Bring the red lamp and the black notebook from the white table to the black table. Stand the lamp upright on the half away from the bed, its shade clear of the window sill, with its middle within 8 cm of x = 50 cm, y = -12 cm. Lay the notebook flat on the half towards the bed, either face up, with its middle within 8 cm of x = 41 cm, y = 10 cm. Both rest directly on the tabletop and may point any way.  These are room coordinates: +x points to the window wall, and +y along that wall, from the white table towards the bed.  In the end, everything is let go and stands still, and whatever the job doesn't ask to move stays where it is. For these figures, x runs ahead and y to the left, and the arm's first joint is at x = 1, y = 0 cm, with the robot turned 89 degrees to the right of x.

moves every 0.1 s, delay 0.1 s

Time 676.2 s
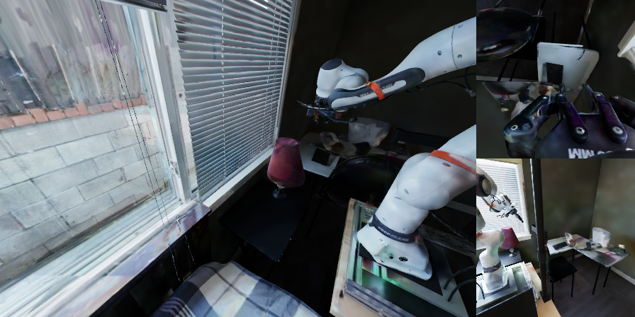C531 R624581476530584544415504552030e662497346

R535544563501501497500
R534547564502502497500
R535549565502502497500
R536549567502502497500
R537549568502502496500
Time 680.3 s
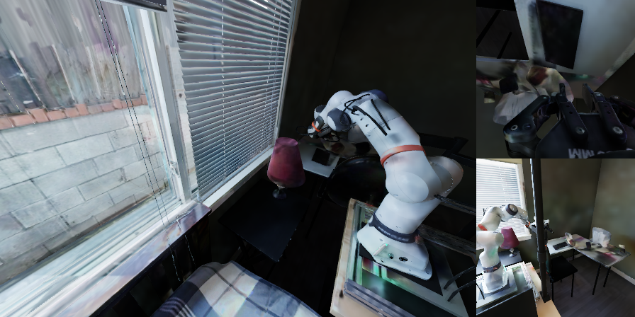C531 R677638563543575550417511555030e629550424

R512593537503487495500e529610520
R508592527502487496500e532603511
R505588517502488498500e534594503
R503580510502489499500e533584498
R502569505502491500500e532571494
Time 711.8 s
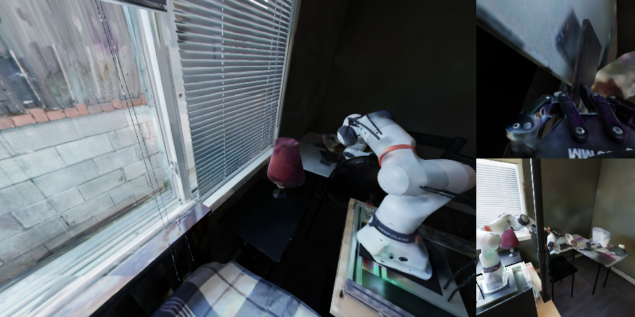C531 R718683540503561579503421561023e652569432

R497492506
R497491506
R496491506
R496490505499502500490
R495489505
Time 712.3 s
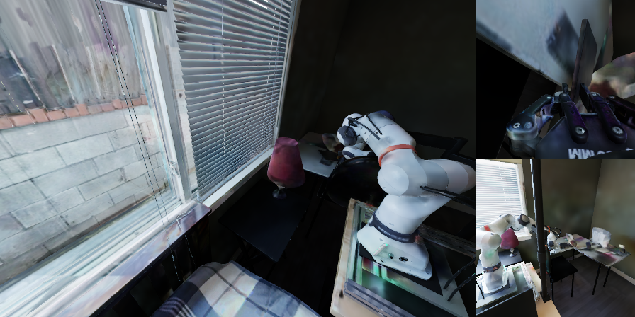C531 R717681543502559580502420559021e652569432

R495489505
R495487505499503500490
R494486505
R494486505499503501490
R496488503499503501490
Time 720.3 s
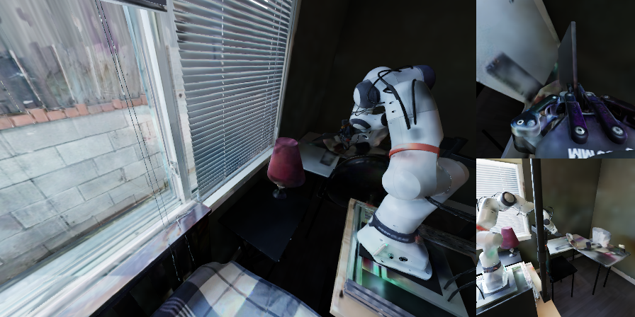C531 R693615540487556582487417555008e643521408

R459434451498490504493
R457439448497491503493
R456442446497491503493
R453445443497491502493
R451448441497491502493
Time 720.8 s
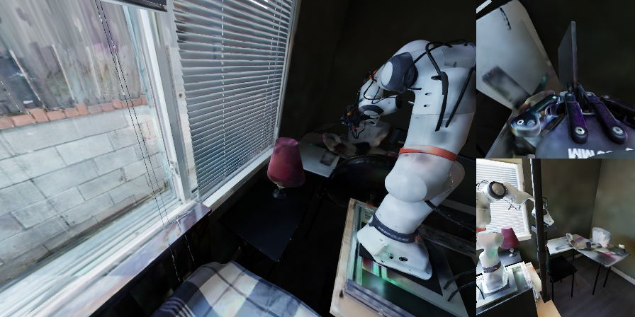C531 R680591529476556579480417552008e647505387

R449451438496491502493
R446454437497490503493
R444455436497490503493
R444456435497490502493
R446456435497490502493
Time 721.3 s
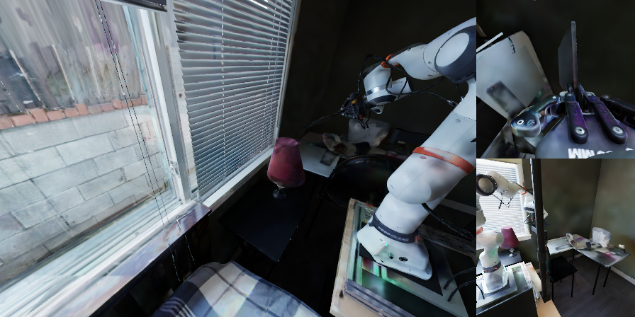C531 R663572512465559573472419552008e656497360

R449456436498491501493
R450458436498491501493
R450460436497490501493
R450463436496489501493
R452466436496489501493
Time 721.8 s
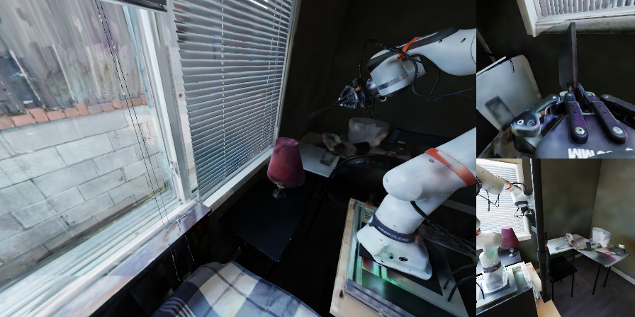C531 R644554493456560567464420548008e661499335

R452471437496489500493
R453474437496489500493
R453479436495489499493
R453483436495489499493
R454487436495488498493
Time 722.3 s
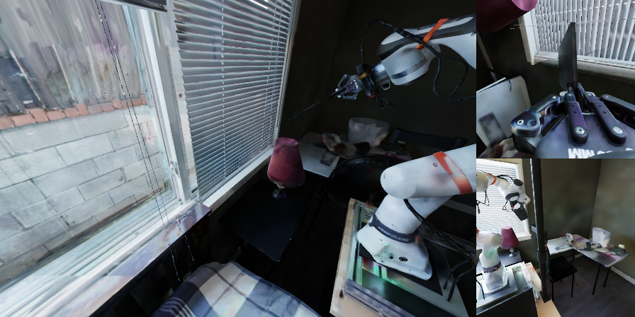C531 R624540472445562557455421542008e660504317

R455490436496488498493e511525460
R455495435496487498493e513526463
R454498434496487498493
R452501433496486498493
R451503432496486498493
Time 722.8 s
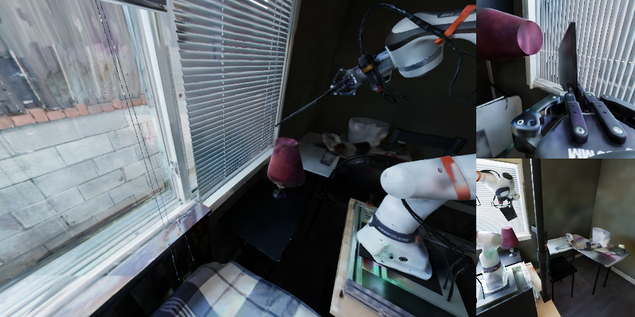C531 R606535450438565544445424534008e661512304

R451505432496485498493
R451505433496485499493
R452506434496485499493
R452506435496485499493e520518488
R454511439495487500493e518515490
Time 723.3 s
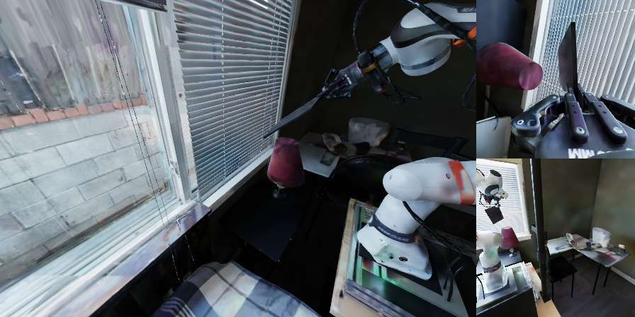C531 R586535426433569528434428521008e667519296

R457516445495488500493
R463526453495490500493
R466534459496491500493
R472544467496493501493
R476552475497495501493
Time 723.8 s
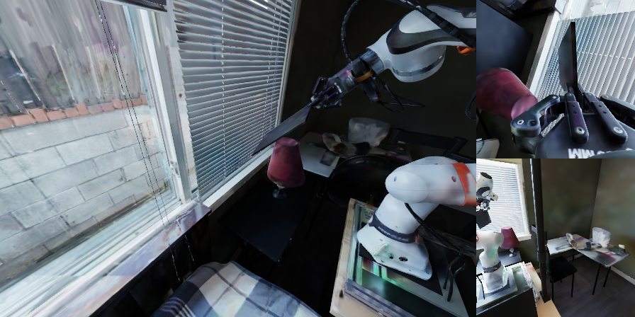C531 R570543407432572514429430512008e671523294

R481562486499497501493
R485570493
R487576498500499502493e507494510
R489579500e504486517
R489581502499500501493
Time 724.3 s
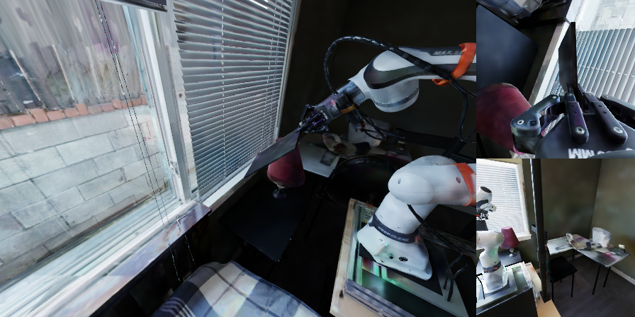C531 R563566402431572509428431509008e673522296

R489582503
R487582502499500499493
R486583501
R486585501498499497493
R487587501498499496493
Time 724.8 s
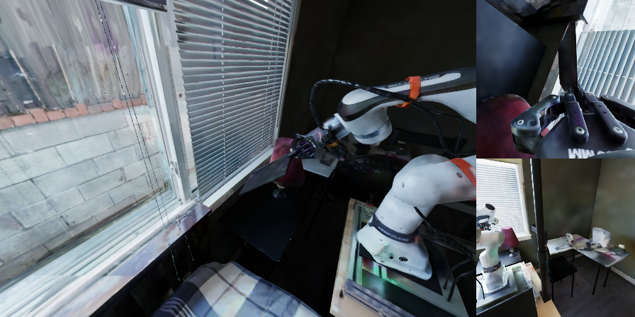C531 R559594402429570509430429507008e670512307

R487589503498499496493
R486589504498500495493
R488582506498500496493
R491576507499501497493
R499565508499501500493
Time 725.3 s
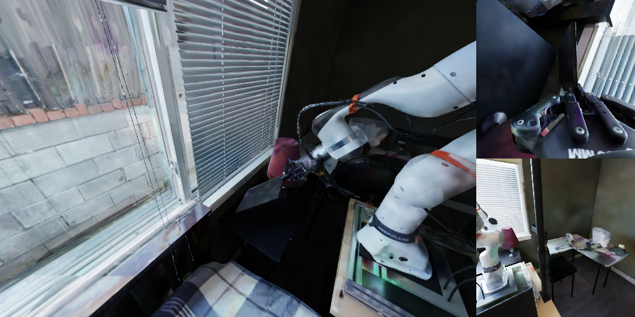C531 R556623400429570508430428506008e652498333

R504555506499501503493
R507546503499500506493
R510541502499500507493
R508529501499500505493
R507520499
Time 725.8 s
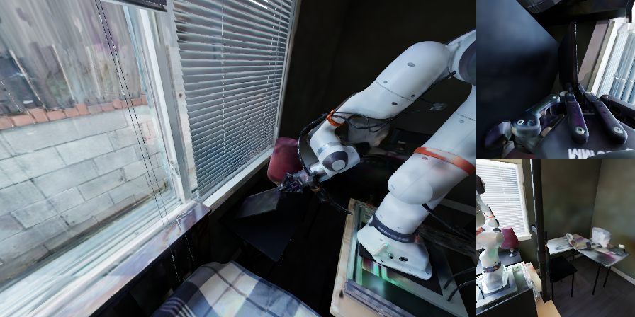C531 R557640402425565508435424506008e637497353

R505512497
R502506496
R502503497
R502503497
R502503497
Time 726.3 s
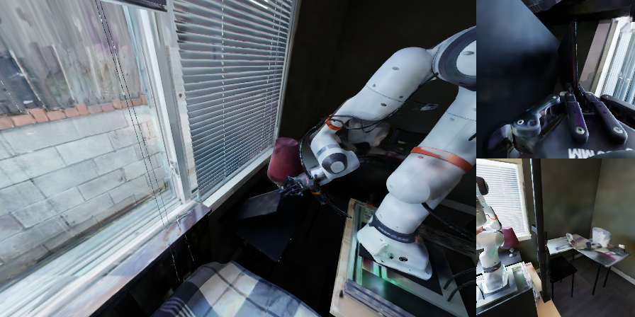C531 R558643402424564508436423506008e634498359

R502503497
R502503496
R501502496
R501501497
R501500498
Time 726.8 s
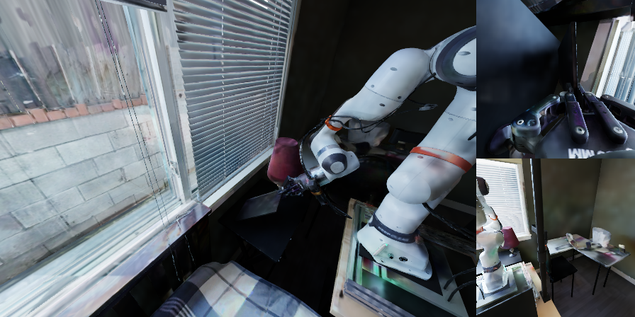C531 R558644402424564508436424507008e634498360

hold
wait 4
R504504500
R508509499
R511514499500500501493
R512519500
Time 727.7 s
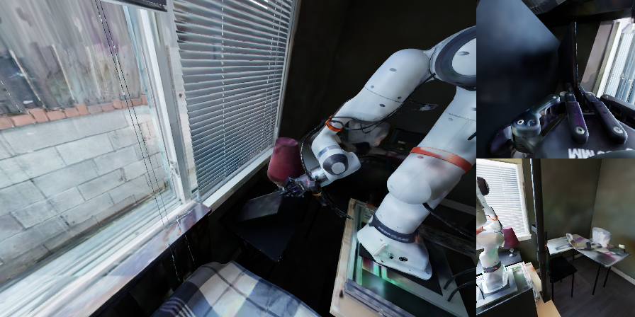C531 R559645401424564508436423506008e634498361

R513522501500501502514
R514524502
R515527502
R517529502499501500493
R516531501499501499489
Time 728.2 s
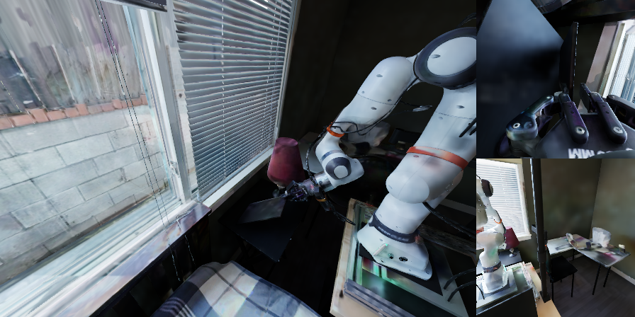C531 R564651401422562508438422505021e632500368

R516532500499501499491
R515534499
R514535499
R513537500
R512538501
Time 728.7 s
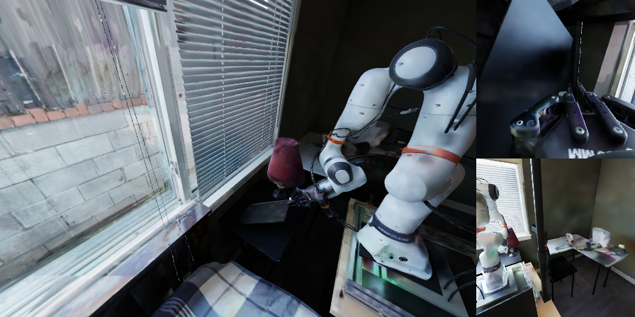C531 R570660400422562509438422505011e629504381

R511538501498500499505
R511539501498500498505
R510540500498499498506
R508538499
R506536499
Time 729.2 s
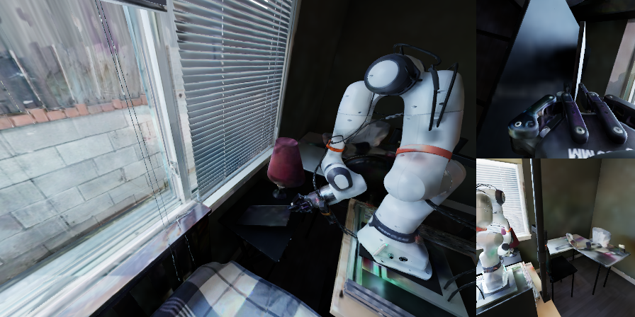C531 R574670400423563510438422506017e627512394

R505535498
R504534498
R504532498
R503529497
R502527497
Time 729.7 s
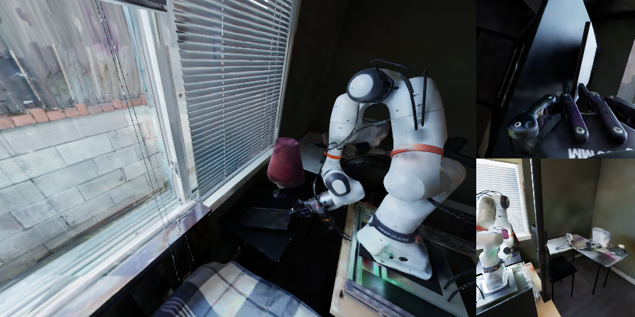C531 R577680400423563510437422506018e624521404

R501524497498498500506
R501522497498498501506
R500517497e505520518
R500512496
R499508497
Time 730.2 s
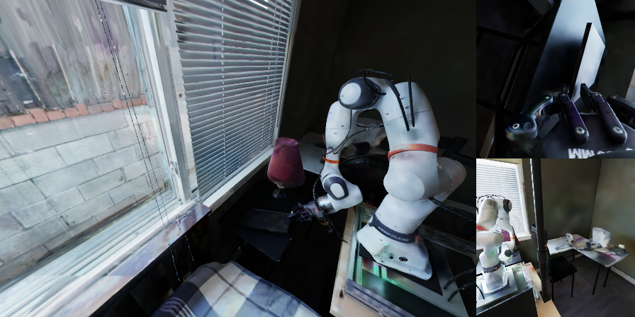C531 R578686400423563510437423505024e623528410

R498505497
R498504496
R497503496
R498503496
R498503497
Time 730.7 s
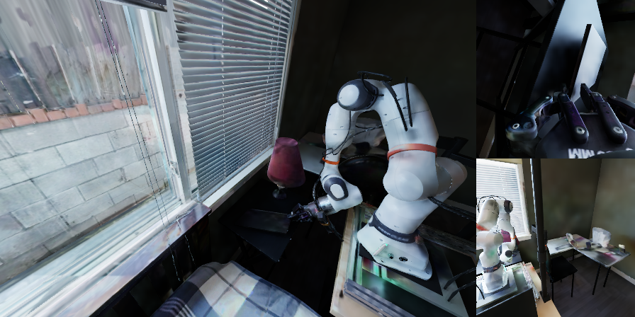C531 R578687400423563509437422505024e624530412

R499502498
R499501499
hold
hold
hold
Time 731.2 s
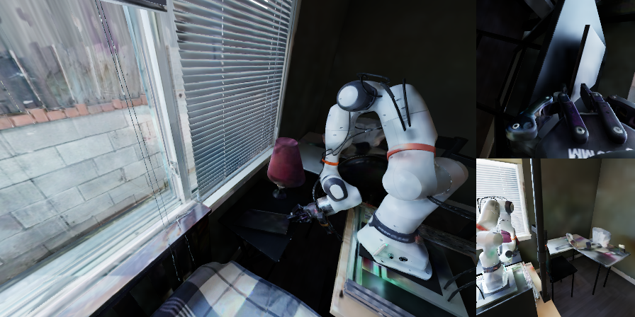C531 R577688400422562508438422506024e624531413

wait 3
R502500500500500498500
R503500500
R503499500500500498508
R503499501500501498508
R505498501500501497510
R506497501500501496500
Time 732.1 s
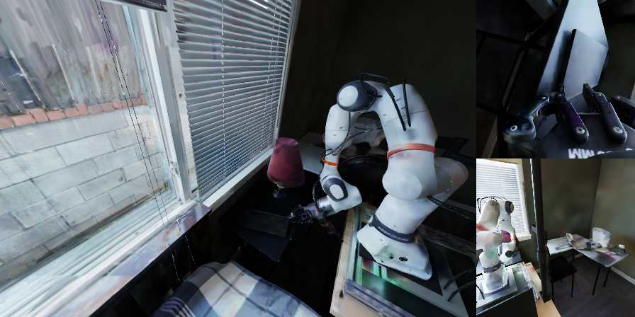C531 R578689399423564507437423506032e624531413

R508496501500501495506
R509495501500501494500
R510494501500502494507
R510493500499502493500
R510491498499502493506
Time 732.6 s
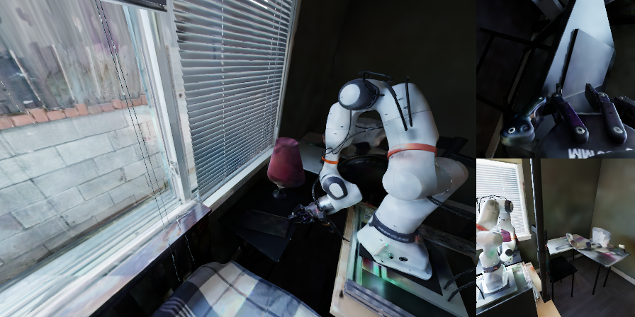C531 R581689399427568506432426506041e625529411

R510490498499502493500
R508482498499503493500
R506474498499503493500
R502466497499503493500
R499460496499503493500
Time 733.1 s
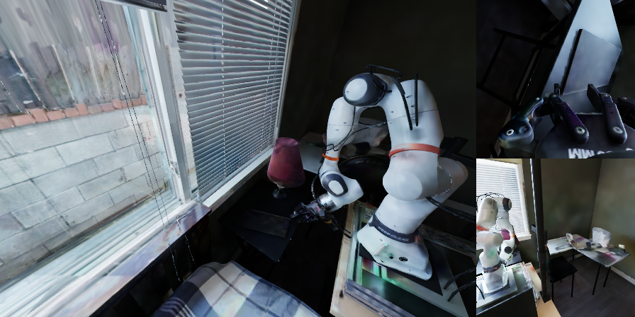C531 R584687399433574506426432506046e625523406

R490450494499503493512
R482443491499503493512
R476437489499502494519
R474434487500502494510
R475434487500503494518
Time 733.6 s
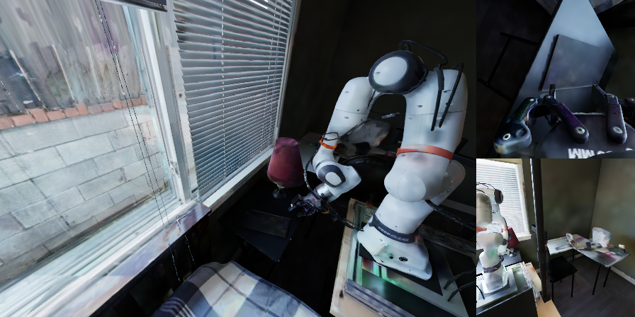C531 R578672398440580504420440507062e626509387

R476435487501504494510
R476436487501504495518
R477437487501503495511
R486454490500502497509
R494471492
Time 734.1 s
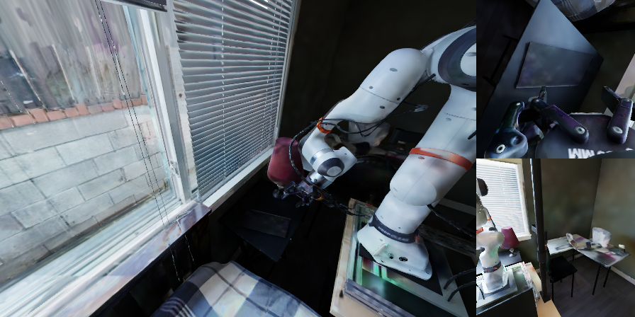C531 R567651394447585504415447507084e632498358

R502487494
R507498495498503500500
R506501495498502500500
R504501495498502500500
R501500495
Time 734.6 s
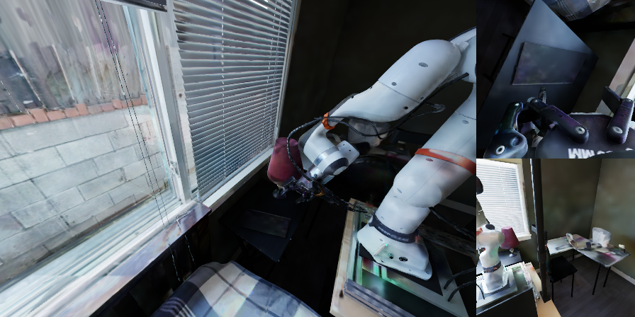C531 R566646393448585506415448507085e636497350

R499499496
R498498497
R499498499
hold
hold
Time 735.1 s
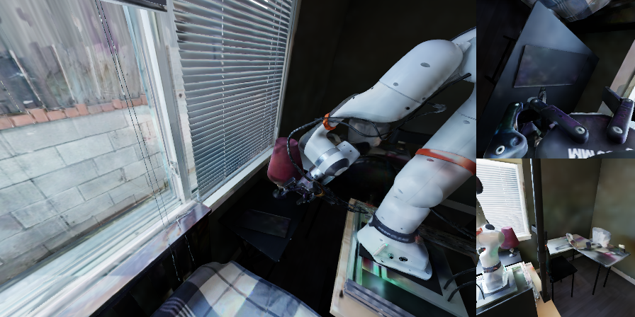C531 R567646392448585505415448509085e637497349

hold
hold
hold
hold
hold
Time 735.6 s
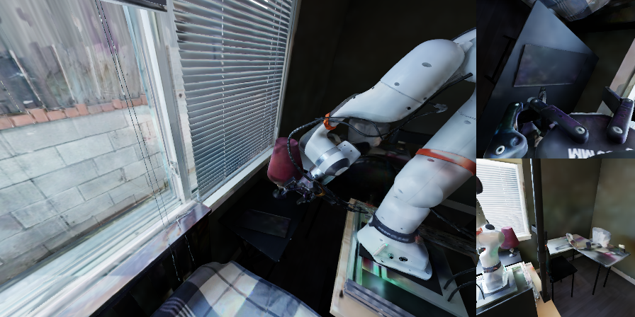C531 R567646393448585506415448509085e637497349

hold
hold
hold
hold
hold
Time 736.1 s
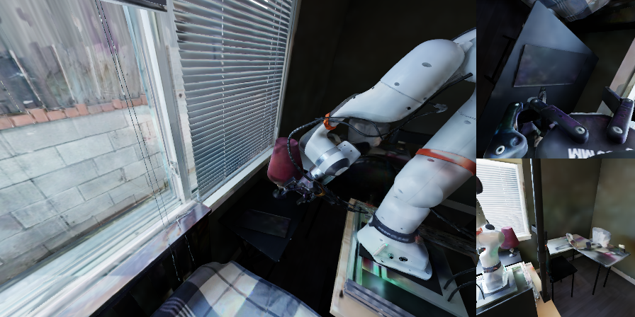C531 R567646392448585506415448509085e637497349

hold
hold
hold
hold
hold
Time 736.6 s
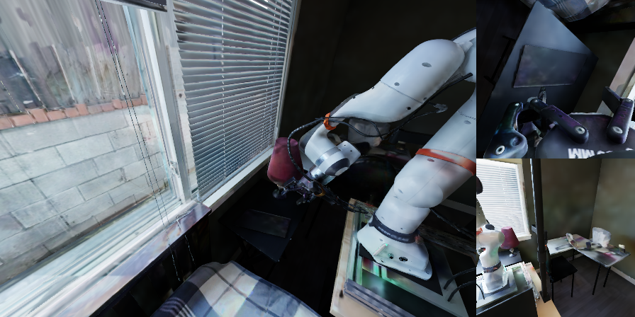C531 R567646392448585505415447509085e637497349

done
